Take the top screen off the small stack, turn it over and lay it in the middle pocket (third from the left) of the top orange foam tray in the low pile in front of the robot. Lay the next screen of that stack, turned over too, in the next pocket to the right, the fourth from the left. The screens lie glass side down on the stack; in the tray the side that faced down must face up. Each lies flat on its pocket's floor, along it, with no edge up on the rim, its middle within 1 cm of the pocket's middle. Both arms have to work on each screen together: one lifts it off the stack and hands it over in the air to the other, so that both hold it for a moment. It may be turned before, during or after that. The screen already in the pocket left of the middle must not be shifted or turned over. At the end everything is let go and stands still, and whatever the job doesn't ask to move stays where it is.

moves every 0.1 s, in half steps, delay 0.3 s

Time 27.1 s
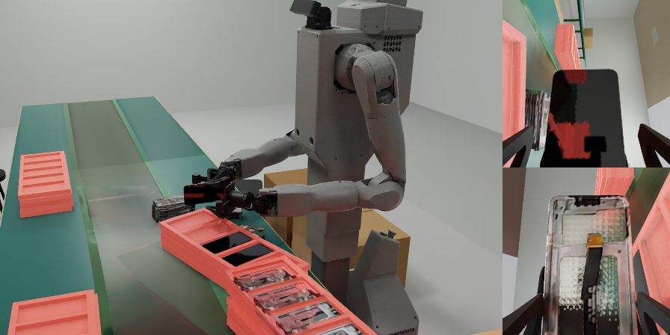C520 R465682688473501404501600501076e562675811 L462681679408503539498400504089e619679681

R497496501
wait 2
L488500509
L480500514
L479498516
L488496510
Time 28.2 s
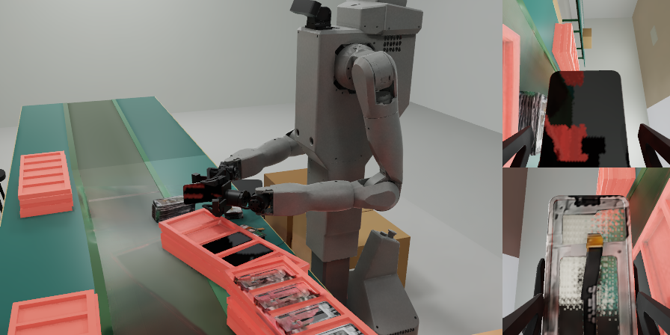C520 R465682688472500404501600500076e562675811 L459681681408502538499400503089e616679681

L486500510e491502490
L491502507e496500488
L497502503
L501502496
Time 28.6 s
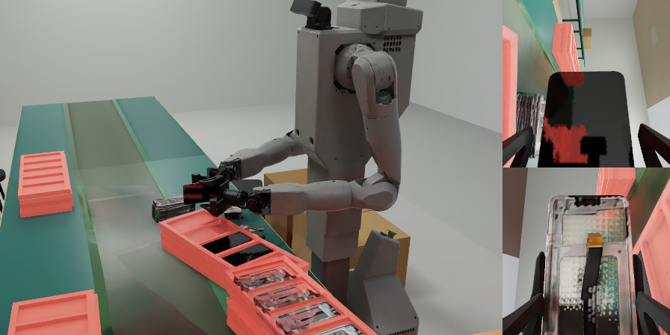C520 R465682688472500404501600500076e562675811 L456681683408502538499400503089e614679682

L501502496500500500476
L501502498500500500476
L501502498500500500488
L501502498500500500489
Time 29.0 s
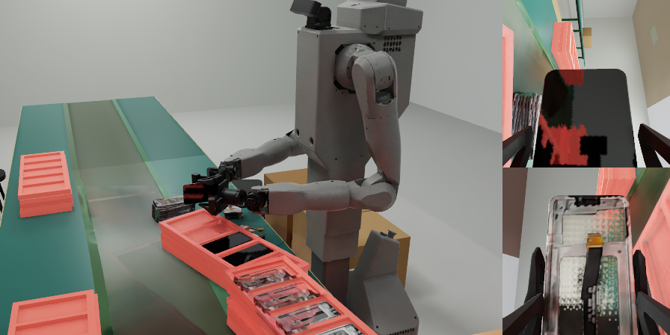C520 R465681688472500404501600500076e562675811 L456681684408502539499400504077e613679681

L500502500500500500489
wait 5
R500500500500500500515
R500500500500500500515
R500500500500500500511
L500496500
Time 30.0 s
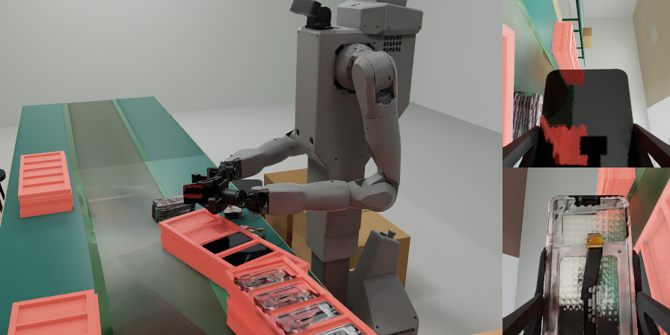C520 R465682688472500404501600500079e562675811 L456681684408502539499400503077e613679681

L500494500
L500494500
R500502523 L505500481487496495490
R500502547 L512506462473494486490
